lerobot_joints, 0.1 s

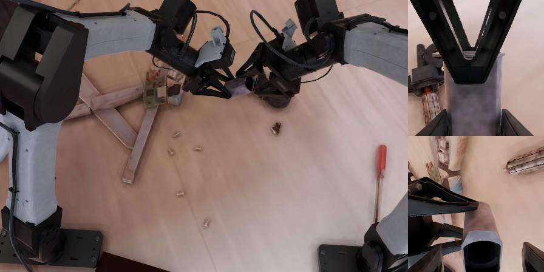R joints 21 101 71 -33 -37 40, 342 -71 121, 11 69 -72, -14 -70 -70, 64. L joints -27 122 85 -30 54 60, 349 -22 92, -16 -83 -54, -98 18 2, 42. Camera -115 6 709, 48 2 -88, 6 -100 0
{"right_j1.pos": 20.7, "right_j2.pos": 101.4, "right_j3.pos": 70.7, "right_j4.pos": -33.1, "right_j5.pos": -37.3, "right_j6.pos": 40.4, "right_grip.pos": 65, "left_j1.pos": -27.4, "left_j2.pos": 121.9, "left_j3.pos": 85.4, "left_j4.pos": -29.8, "left_j5.pos": 53.9, "left_j6.pos": 60.1, "left_grip.pos": 43}

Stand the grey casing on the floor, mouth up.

{"right_j1.pos": 21.0, "right_j2.pos": 101.6, "right_j3.pos": 70.5, "right_j4.pos": -32.5, "right_j5.pos": -37.1, "right_j6.pos": 40.8, "right_grip.pos": 65, "left_j1.pos": -27.4, "left_j2.pos": 121.9, "left_j3.pos": 85.4, "left_j4.pos": -29.8, "left_j5.pos": 53.9, "left_j6.pos": 60.1, "left_grip.pos": 0}
